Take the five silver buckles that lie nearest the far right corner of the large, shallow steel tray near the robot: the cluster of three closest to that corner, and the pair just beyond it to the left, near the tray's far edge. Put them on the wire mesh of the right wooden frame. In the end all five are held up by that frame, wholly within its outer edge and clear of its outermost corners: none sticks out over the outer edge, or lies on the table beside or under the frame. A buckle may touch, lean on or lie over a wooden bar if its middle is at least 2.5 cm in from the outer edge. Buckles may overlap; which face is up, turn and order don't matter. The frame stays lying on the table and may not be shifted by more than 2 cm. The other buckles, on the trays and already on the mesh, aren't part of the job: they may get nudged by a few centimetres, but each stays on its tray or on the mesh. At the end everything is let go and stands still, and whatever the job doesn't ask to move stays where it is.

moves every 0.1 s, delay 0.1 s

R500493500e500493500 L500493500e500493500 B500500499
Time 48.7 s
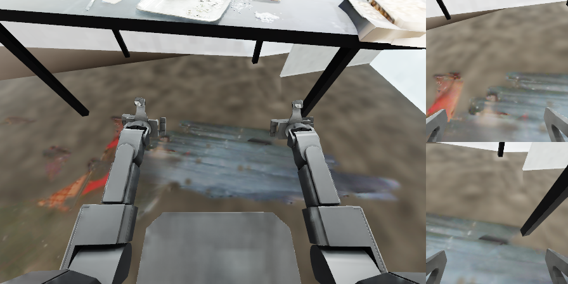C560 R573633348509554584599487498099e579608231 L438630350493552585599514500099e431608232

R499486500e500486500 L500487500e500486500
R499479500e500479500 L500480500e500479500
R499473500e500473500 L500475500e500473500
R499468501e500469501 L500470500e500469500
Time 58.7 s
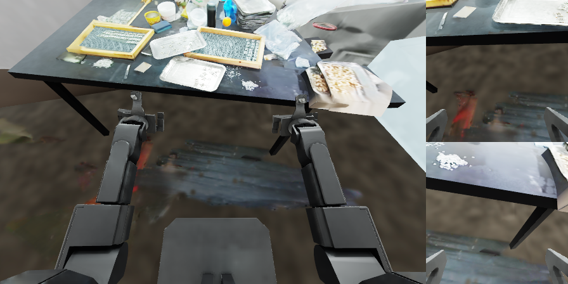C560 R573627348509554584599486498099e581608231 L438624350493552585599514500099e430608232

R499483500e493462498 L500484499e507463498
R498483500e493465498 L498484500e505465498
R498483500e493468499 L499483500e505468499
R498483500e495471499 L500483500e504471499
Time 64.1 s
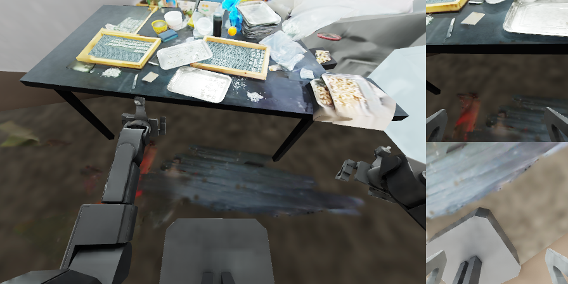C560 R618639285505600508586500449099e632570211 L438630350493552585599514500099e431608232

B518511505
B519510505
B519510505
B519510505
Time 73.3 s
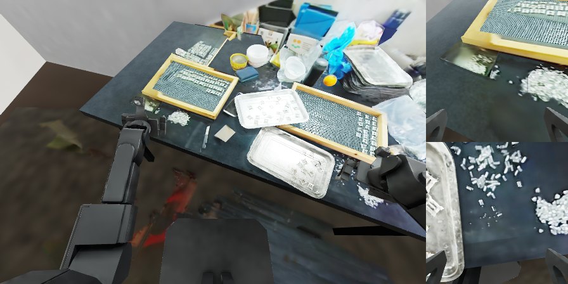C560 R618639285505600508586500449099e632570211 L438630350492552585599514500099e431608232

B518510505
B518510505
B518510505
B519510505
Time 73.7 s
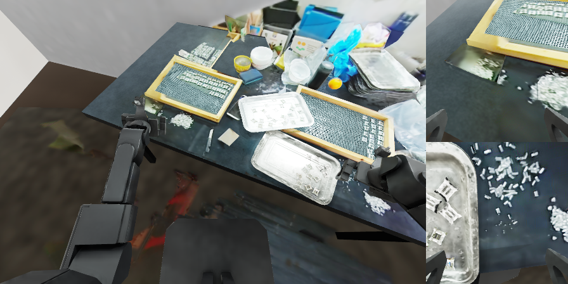C560 R618639285505600508586500449099e632570211 L438630350492552585599514500099e431608232

B519510505
B519510505
B519510505
B519510505
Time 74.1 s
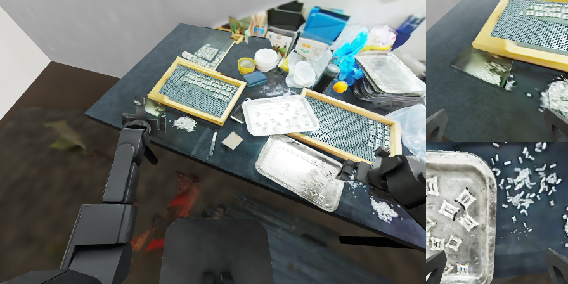C560 R618639285505600508586500449099e632570211 L438630350492552585599514500099e431608232

B519510505
B519510505
B519510505
B519510505
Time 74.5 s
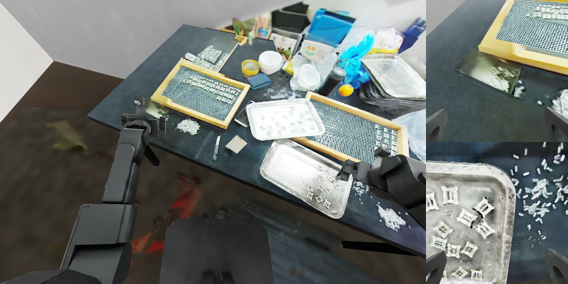C560 R618639285505600508586500449099e632570211 L438630350492552585599514500099e431608232

B519510505
B519510505
B519510504
B518510504
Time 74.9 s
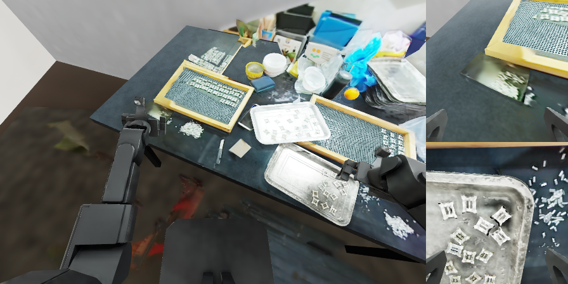C560 R618639285505600508586500449099e632570211 L438630350492552585599514500099e431608232

B514508503
B510506502
B506503501
hold
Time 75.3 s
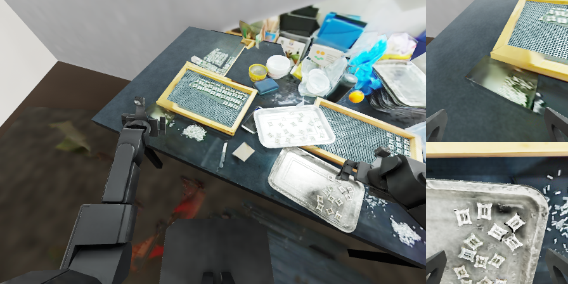C560 R618639285505600508586500449099e632570211 L438630350492552585599514500099e432608232

hold
hold
hold
R501502506499501501460
R502505512498502501460
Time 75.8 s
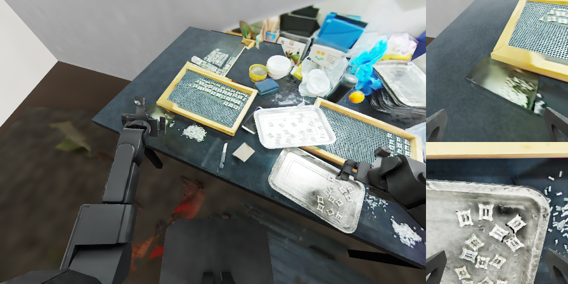C560 R619639285505600507586500449092e632570212 L438630350492552585599514500099e431608232

R503514520497504502460
R502522522496505503466
R498525513495506504482
R496522503495506504494e495507515
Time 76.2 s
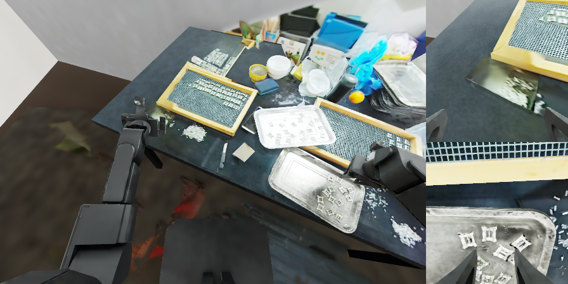C560 R621643292503600503584499445033e631573218 L438630350492552585599514500099e431608232

R497514499497504503500e499500509
R500507500
R501502502
R500501502
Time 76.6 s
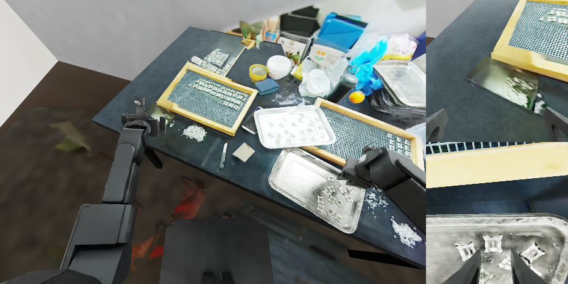C560 R619649291500600499582500442029e630575222 L438630350492552585599514500099e431608232

R499500502
R499499502
R499500502
R499500502
R499499502
hold
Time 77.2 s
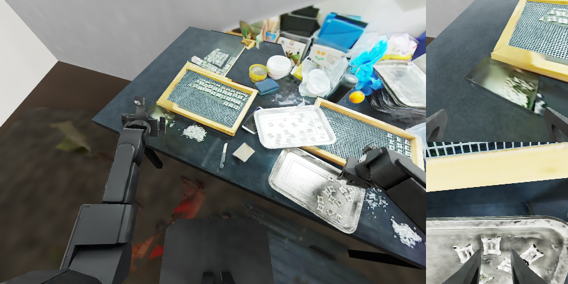C560 R620649291500600499581500442029e630575222 L438630350492552585599514500099e431608232

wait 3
R499501501
R497503501
R498505500
R497507500
R496508499
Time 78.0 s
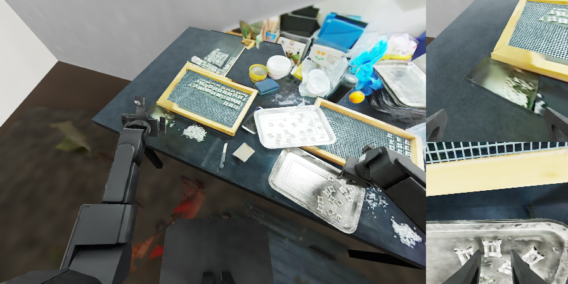C560 R620649292500600500581500442029e629575222 L438630350492552585599514500099e431608232

R496507500
R497507500e499500503
R497507500
R499504499499500500480
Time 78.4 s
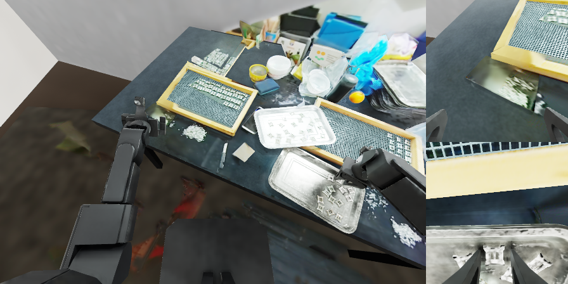C560 R619652292499600500581500442030e629576223 L438630350492552585599514500099e431608232

R500503498499500499479
R499503498499500499488
R499503497499499500492
R498503497499499500492
